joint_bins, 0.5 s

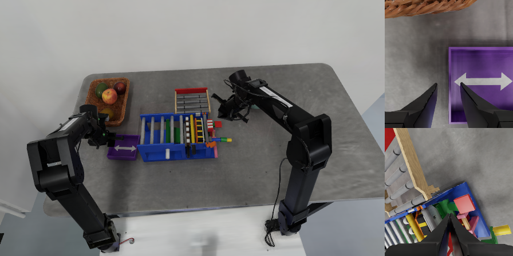R joints 16 106 90 -48 -21 53, 412 -123 140, 27 41 -87, -45 -75 -49, 0. L joints 8 104 69 -38 6 16, 382 351 46, 26 -3 -96, -14 -99 0, 29. Camera -134 23 865, 57 -4 -82, -8 -100 -1

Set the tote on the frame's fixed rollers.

128 128 128 128 128 128 0 127 135 124 139 128 127 82
